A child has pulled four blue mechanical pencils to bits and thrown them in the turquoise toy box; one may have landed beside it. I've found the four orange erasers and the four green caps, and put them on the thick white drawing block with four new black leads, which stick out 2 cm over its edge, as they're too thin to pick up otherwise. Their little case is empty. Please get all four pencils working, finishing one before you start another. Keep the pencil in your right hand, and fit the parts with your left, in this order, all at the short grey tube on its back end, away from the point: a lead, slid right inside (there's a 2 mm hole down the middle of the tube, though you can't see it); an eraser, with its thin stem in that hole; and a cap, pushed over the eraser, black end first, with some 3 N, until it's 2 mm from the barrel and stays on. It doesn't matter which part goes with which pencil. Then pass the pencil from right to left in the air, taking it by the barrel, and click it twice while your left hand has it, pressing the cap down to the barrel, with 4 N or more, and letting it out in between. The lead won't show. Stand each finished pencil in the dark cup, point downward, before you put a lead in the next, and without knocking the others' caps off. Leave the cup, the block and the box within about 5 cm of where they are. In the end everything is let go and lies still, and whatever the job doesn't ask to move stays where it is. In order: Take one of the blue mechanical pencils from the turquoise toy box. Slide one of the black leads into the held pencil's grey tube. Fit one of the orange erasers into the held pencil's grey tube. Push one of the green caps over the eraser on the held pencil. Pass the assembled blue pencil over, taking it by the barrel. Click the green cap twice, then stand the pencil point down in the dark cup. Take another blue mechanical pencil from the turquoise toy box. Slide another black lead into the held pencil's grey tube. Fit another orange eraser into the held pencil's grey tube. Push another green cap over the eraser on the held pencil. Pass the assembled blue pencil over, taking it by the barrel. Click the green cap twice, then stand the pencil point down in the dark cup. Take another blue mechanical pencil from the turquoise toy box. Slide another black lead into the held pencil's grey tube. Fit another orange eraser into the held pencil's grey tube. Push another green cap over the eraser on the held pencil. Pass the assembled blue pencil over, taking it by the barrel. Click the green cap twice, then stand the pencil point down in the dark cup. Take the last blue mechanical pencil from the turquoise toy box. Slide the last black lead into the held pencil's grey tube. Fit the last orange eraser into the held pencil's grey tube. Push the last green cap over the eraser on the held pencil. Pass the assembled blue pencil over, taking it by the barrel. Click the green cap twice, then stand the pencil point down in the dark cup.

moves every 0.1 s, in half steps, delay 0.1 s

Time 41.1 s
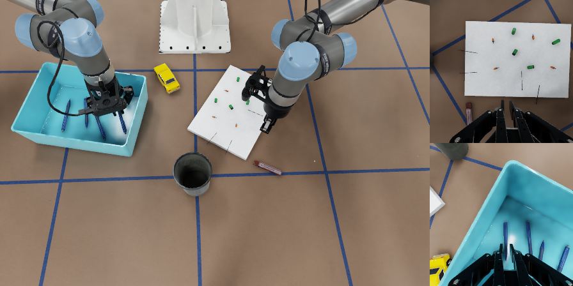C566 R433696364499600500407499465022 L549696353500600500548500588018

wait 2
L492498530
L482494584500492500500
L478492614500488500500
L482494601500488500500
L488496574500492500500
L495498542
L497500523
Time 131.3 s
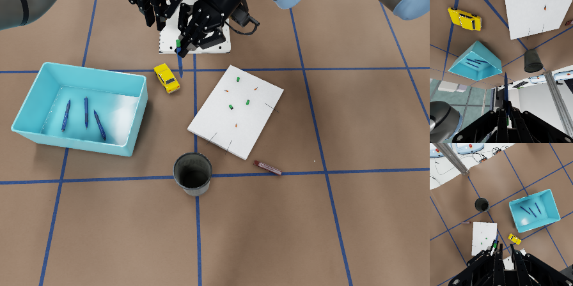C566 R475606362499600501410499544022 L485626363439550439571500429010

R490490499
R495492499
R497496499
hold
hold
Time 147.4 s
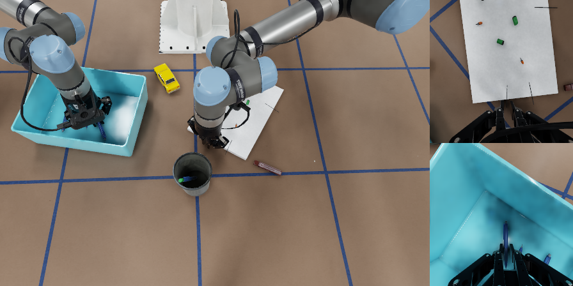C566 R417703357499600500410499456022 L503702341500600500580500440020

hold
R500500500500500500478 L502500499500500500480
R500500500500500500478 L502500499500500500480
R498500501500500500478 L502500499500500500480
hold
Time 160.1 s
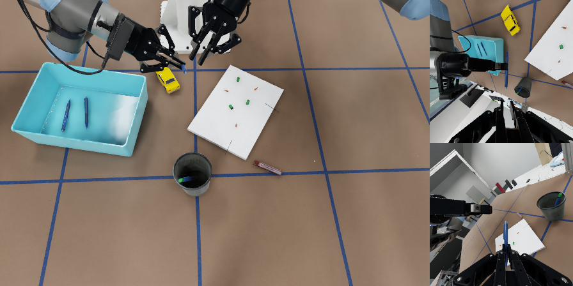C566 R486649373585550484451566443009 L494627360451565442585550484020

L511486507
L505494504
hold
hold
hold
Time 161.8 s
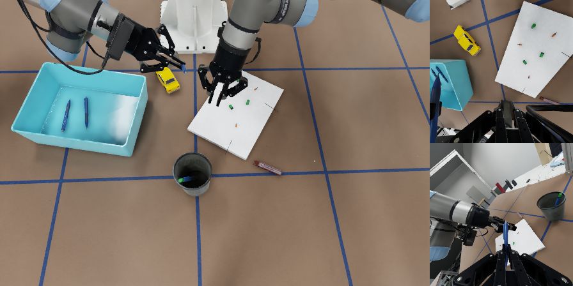C566 R486649373585549484451566443009 L507669356478592469597517482020

L625674492562502455500
L606634496552500465500
L575588498535498477500
L546550499522498487500
L524524498512498493500
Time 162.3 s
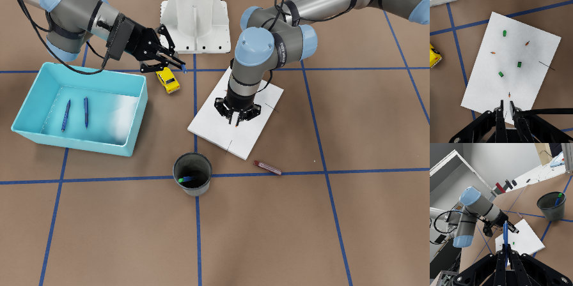C566 R486649373585549484451566443009 L523693355498600496599501483020

L511510496505500497500
L505504497
L502500496
hold
hold
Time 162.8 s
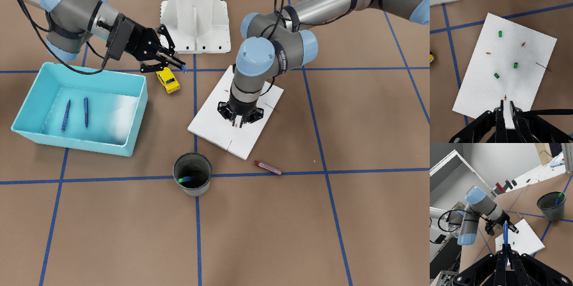C566 R486649373585549484451566443009 L526695355500600500599500483020

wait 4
L498502501
L498504501
L497506499500498500500
L498508501
L498510501
L497510502
L497510502500498500500
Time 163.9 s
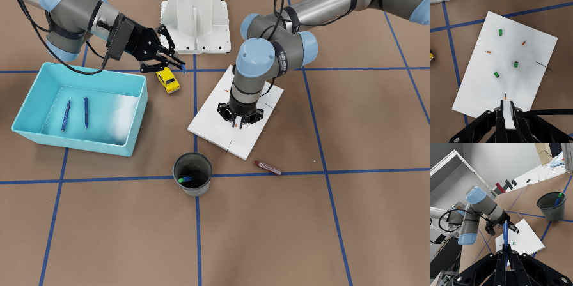C566 R486649373585549484451566443009 L526696355500600500599500484020

L497510502
L497510502
L498510504
L499510503
L499510503
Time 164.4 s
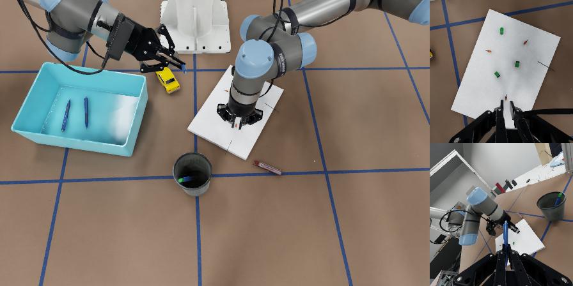C566 R486649373585550484451566443009 L525697355500600499599500485020

L499510503
L499510503
L499510503
L499510503
L499510503
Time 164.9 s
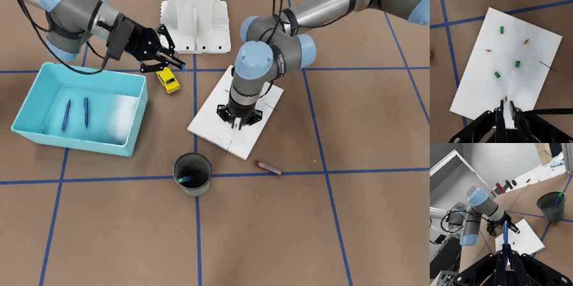C566 R486649373585550484451566443009 L525698355500600499599500485020

L499510503
L499510503
L499510503
L499512503
L499510503
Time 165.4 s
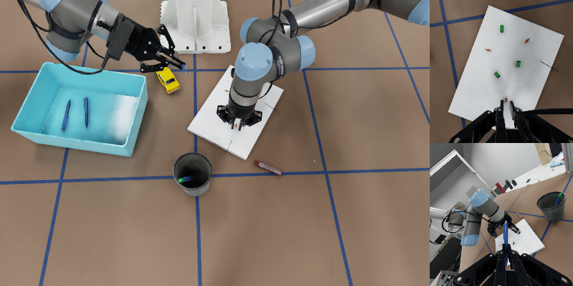C566 R486649373585550484451566443009 L525699355500600499599500485020

L499508503
L499504503
hold
hold
hold
L500502500500498500480
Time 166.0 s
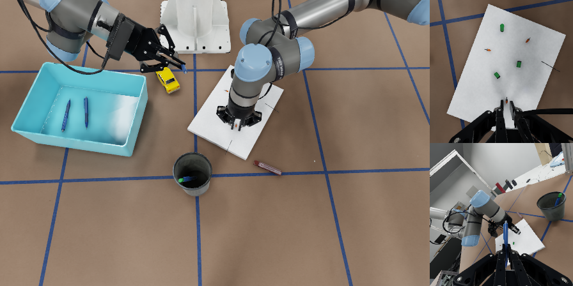C566 R486649373585550484451566443009 L525700355500600500599500485020

L500500500500498500480
L500500500500498500480
hold
L500500500500500500495
hold
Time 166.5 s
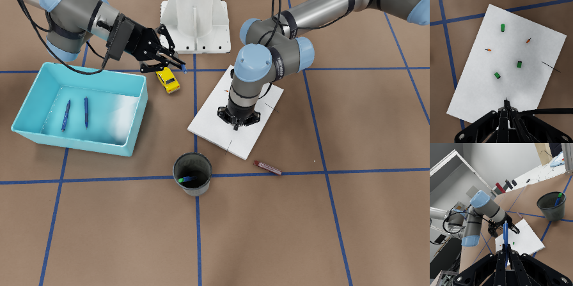C566 R486649373585550484451566443009 L525700355500600500599500485003

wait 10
L494460497493498508497
L486420496486496515497
L472380495476494526497
L463354492466492533497
L447338492460490539497
L437330491458488543497
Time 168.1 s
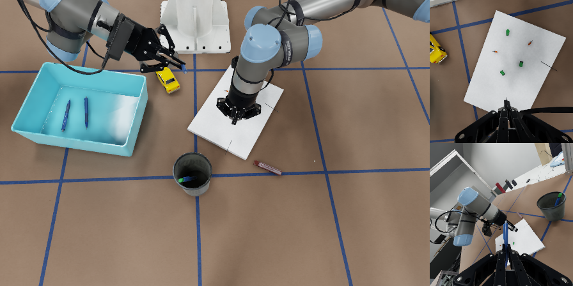C566 R486649373585550484451566443009 L522688355491599491599508487004

L424328493456488544497
L440370496466490533497
L435370496466490533497
L429370497466490533497
L417358497462490538497
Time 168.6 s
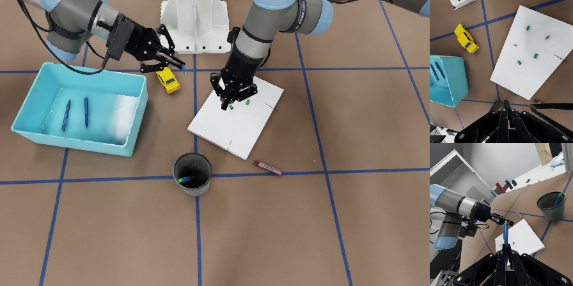C566 R486649373585550484451566443009 L512665353473592470596525489004

L407354499460490542497
L403352501456490544497
L398360504460490542497
L396368507460490539497
L419402508471492530497
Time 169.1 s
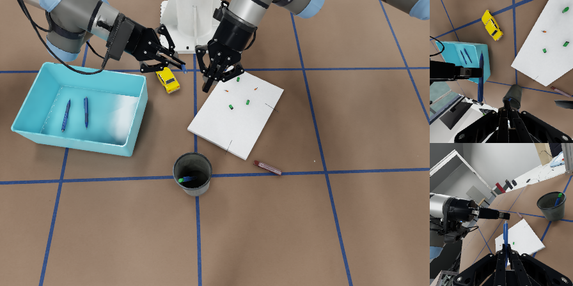C566 R486649373585550484451566443009 L498645353458576450590541486004

L446434506482494520497
L470462504490496510497
L485480502496498505497
L492490502
L497494502
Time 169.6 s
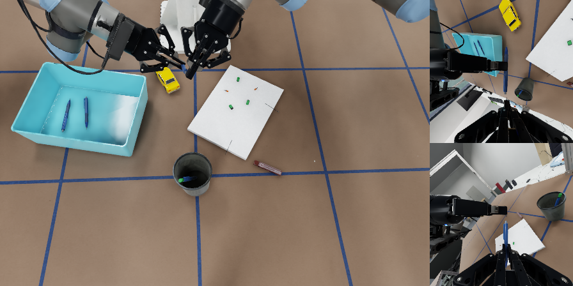C566 R486649373585550484451566443009 L490635354452566442586549484004

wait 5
L500502500
L498504501
L499504505
L497506506
L496508509
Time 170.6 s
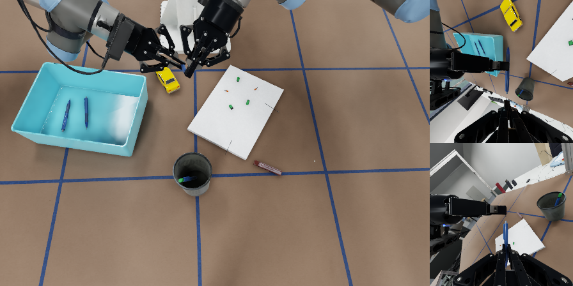C566 R486649373585550484451566443009 L489634354452566442586549484004

L498508508
L498508508
L498508508
L498508508
L500506507
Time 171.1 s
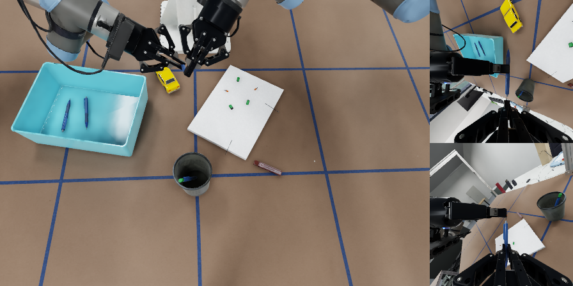C566 R486649373585550484451566443009 L489635356452566442586549484004

L500506507
L500506507
L500506507
L500504507
L500504507
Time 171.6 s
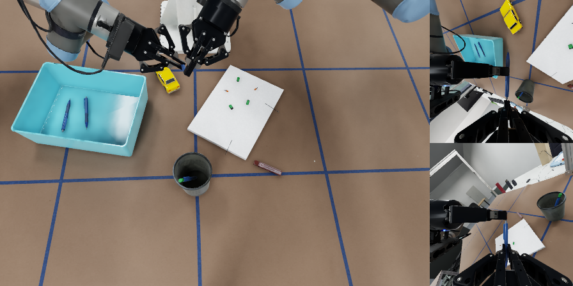C566 R486649373585550484451566443009 L489636357452566442586549484004

L498504508
L497504506
L497504506
L499504505
L499504505
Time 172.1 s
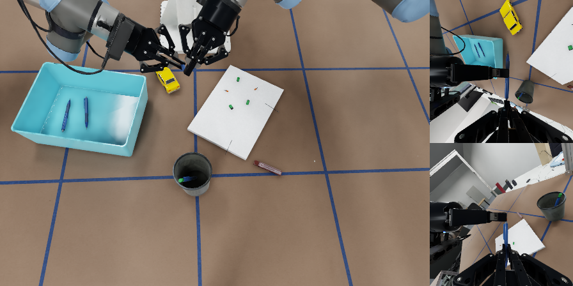C566 R486649373585550484451566443009 L488637358452566442586549485004

L499502505
L499502503
hold
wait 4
L500500500500500500521
L500500500500500500521
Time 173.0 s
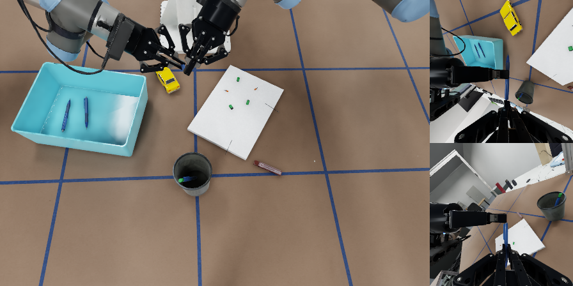C566 R486649373585550484451566443009 L488637358452566442586549484004

L500500500500500500521
L500500500500500500521
L518476511500500500507
L531452521
L547430533
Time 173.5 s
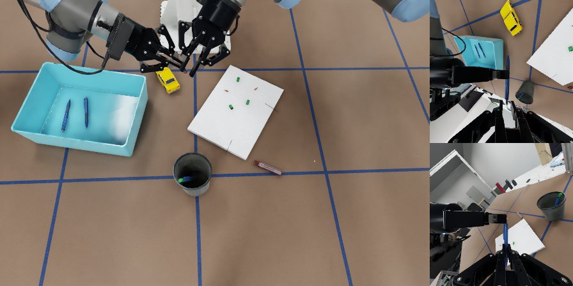C566 R486649373585550484451566443009 L489637359452566442586549484024

L558414540
L547432533
L534452522
L519472512
L510486506
